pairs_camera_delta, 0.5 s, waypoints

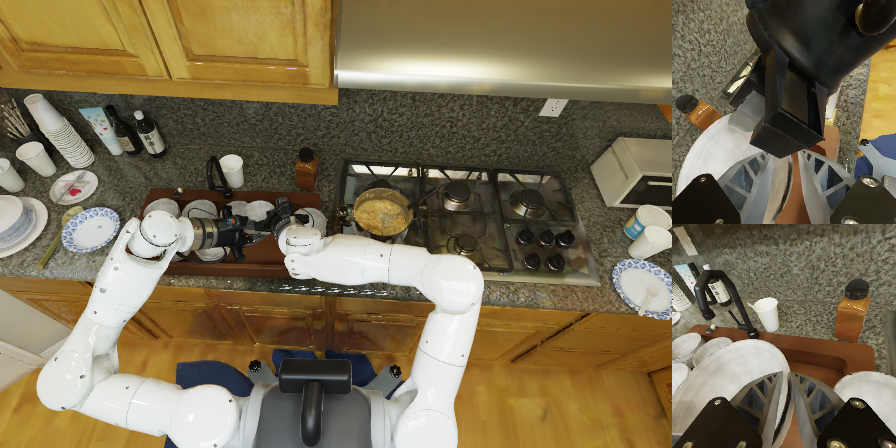R -175 -35 1050, -37 -34 87, 93 -15 34, 4. L -199 22 1021, 63 -2 78, 32 91 -24, 21. Camera 1113, 2 -56 -83

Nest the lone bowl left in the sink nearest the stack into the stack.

R: position x=+29 y=-5 z=+9 rotation rx=-0.4 ry=-1.8 rz=+0.9 grip=-4 | L: position x=-45 y=-18 z=-32 rotation rx=+0.0 ry=-1.0 rz=-1.1 grip=+5
